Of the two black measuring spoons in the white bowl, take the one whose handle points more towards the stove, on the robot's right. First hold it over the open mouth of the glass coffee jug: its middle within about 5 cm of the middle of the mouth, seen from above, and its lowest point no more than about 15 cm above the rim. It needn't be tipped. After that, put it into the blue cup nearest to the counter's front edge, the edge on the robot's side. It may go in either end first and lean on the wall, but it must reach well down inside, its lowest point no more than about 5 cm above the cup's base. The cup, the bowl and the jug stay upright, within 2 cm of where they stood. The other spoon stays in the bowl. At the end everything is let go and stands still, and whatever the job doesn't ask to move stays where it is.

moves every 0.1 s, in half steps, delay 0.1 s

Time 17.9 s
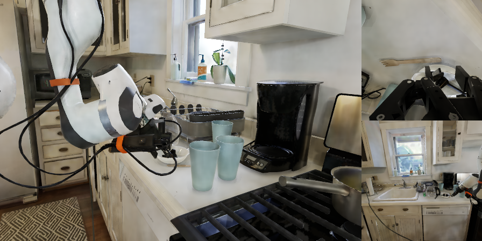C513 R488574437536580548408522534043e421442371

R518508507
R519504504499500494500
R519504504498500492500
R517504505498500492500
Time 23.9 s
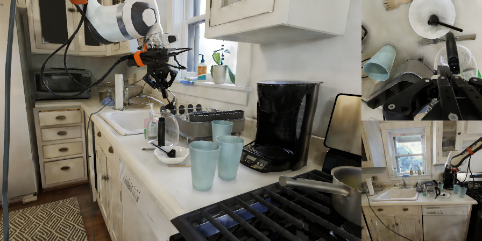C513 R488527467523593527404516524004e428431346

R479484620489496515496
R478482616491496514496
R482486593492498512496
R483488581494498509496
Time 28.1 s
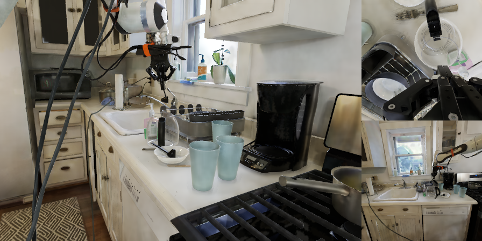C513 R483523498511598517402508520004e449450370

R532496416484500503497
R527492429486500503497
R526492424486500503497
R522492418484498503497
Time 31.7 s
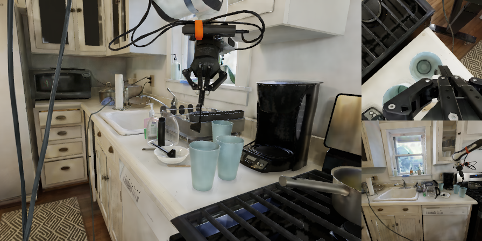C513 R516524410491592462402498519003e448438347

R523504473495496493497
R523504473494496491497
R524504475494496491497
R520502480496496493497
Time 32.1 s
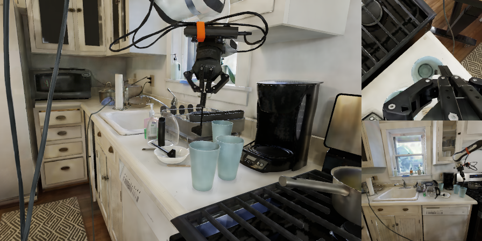C513 R517525407491591460402498519003e448438346

R520500486498496492497
R518498488498496492497
R518496490498496492497
R517496493498496492497
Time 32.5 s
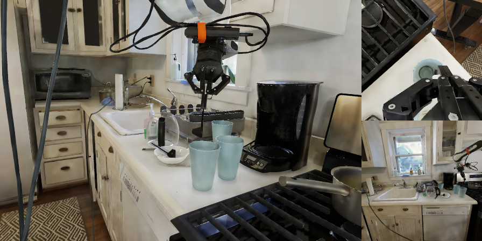C513 R517526406490591459402498519003e448437346

R517496493498496492497
R515496495498496492497
R509498496499496494497
R506500499
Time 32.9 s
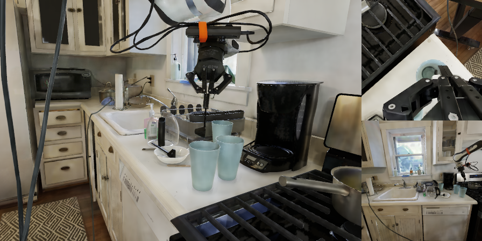C513 R519525405493591459402501518003e448437346

hold
hold
hold
hold
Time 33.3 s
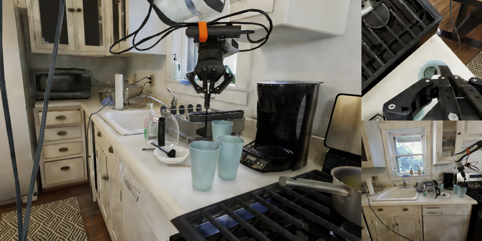C513 R519525404495591458401502517003e447437346

hold
hold
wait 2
R500530502
R500560502
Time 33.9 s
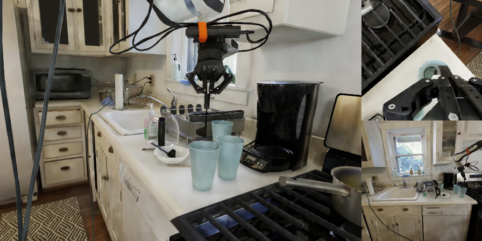C513 R519526405495591458401502517003e447437346

R498566502
R498584502
R499592504
R499580506
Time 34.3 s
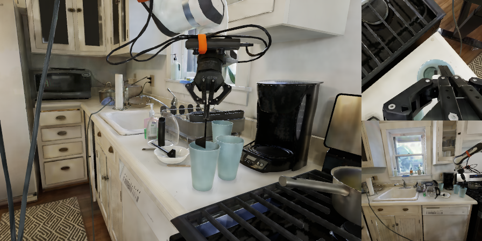C513 R519534404495591459401502515003e448438346

R499584506500506500497
R500580508500506498497
R500576508500506498497
R500556508500506498497
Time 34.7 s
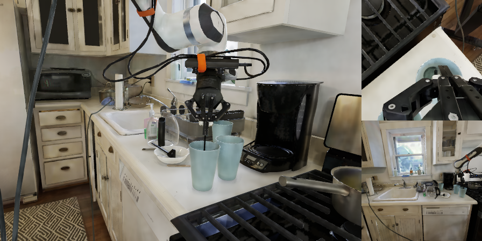C513 R519546404495591459401502515003e452440347

R500548508500506500497
R500542510500506498497
R502540510500506498497
R500538508500506498497
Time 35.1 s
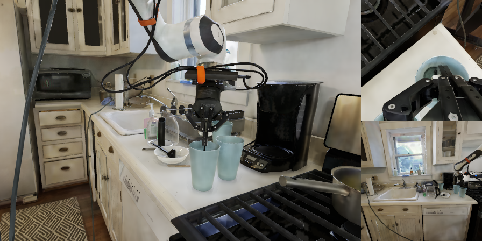C513 R519552404495591459401502515003e454441348

R500534508500506500497
R500532508500506500497
R500530508500506498497
R500530508500506498497
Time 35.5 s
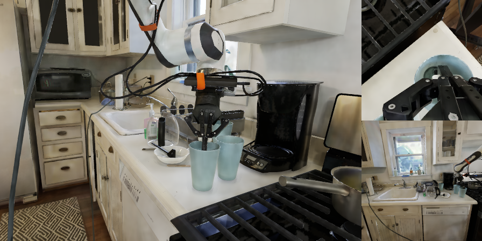C513 R519556404495591459401501515003e455442349

R500528508500506498497
R500522508500506498497
R500516508500506498497
R500512508500506498497
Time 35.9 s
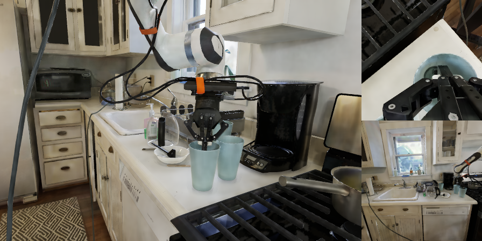C513 R519559404495591459401502515003e456443349

R500510508500506500497
R500508508500506500497
R500508508
R502506508
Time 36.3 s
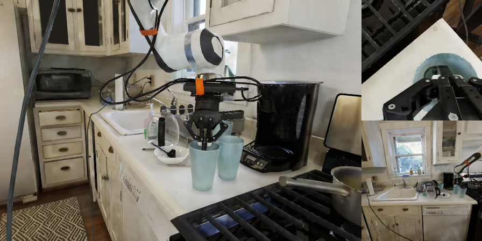C513 R519560404495591458401502516003e457443349

R504502507
R503498505
R505496505
R502496502
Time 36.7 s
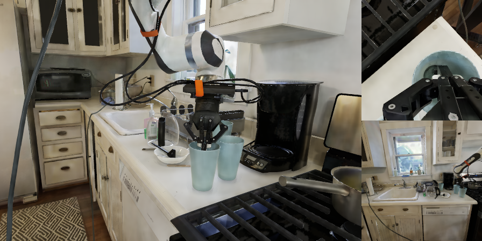C513 R519560405495591459402502517003e457444350

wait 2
R498498498
R498498498
R498498498
R497498496
R498498498
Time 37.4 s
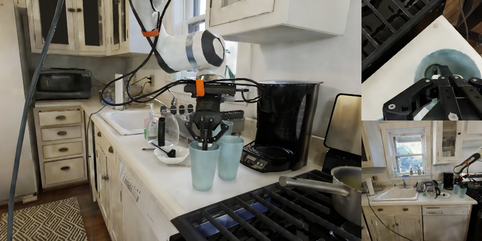C513 R520560405495591459402502518003e458444350

hold
hold
hold
hold
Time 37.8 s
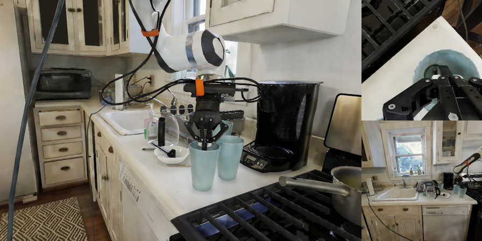C513 R519560405494591459402502518003e458444350

hold
R500502498500500500515
R500500498500500500515
R500500498500500500515
R500500498500500500505
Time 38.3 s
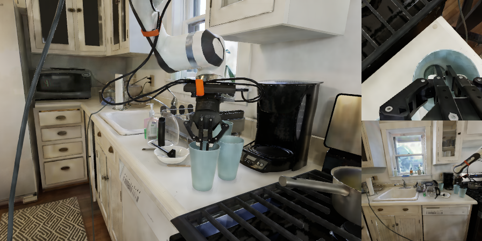C513 R519560405494591459402502518016e458444350

hold
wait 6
R500462500
R500424502
R501388506
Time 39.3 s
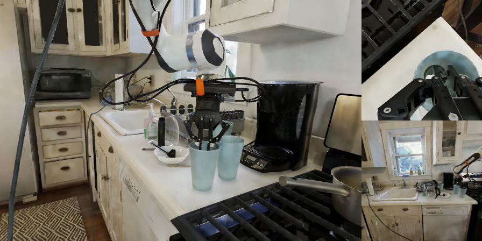C513 R519559405494591458402502518019e457444349

R499364506
R496356509504500501532
R491358508505500503532
R489402506505500503529
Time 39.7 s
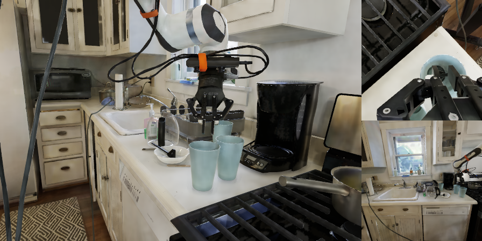C513 R521541406496590457402504517026e453441348

R489444506505500503520
R487480507505500505511
R487498505505500505500
R487500505505500507500
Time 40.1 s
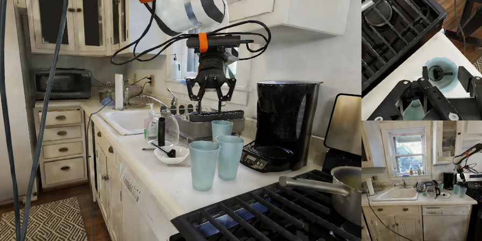C513 R521531406497590457402505517050e450439347

R487500505505500505500
R491500504
R494498501
hold
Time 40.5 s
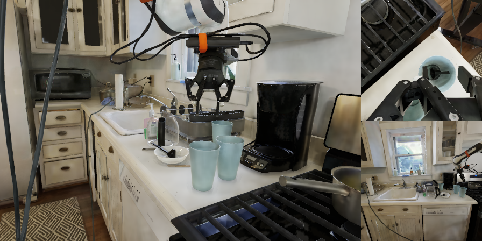C513 R520532407495591458402502517050e450439347

hold
R502496498
R502498498
hold
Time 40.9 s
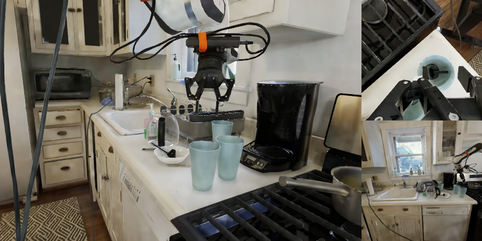C513 R520531407495591459402502517050e450439347

hold
hold
hold
hold
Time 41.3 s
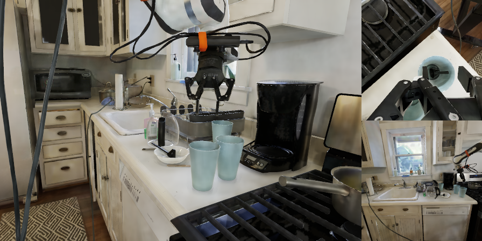C513 R520531406495591459402502517050e449438347

hold
hold
hold
hold
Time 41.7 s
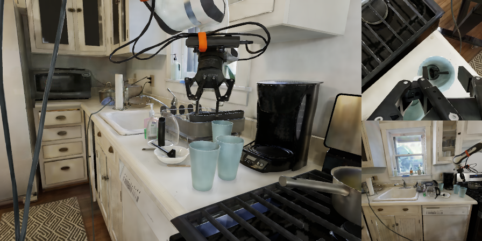C513 R520531406495591459402502517050e449438347

hold
hold
hold
hold
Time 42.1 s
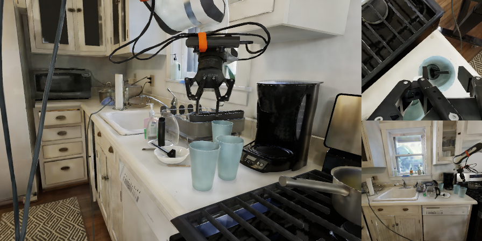C513 R520531406495591459402502517050e449438347

hold
hold
hold
hold
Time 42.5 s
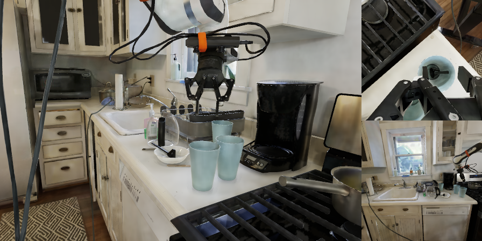C513 R520531406495591459402502517050e449438347

hold
hold
hold
hold
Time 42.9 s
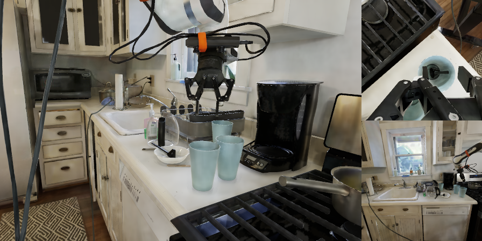C513 R520531406495591459402502517050e449438347

done
